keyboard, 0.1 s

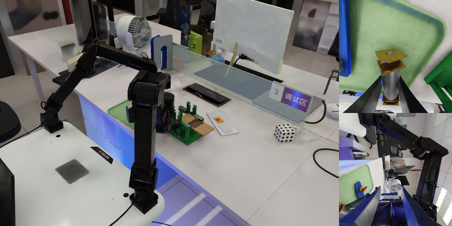R -143 575 965, -74 -1 67, 2 -100 0, 43. L -86 726 1056, -1 100 -4, 89 -1 -46, 30. Camera 754, 0 55 83, 100 0 0

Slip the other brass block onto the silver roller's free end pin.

L> f3 x30
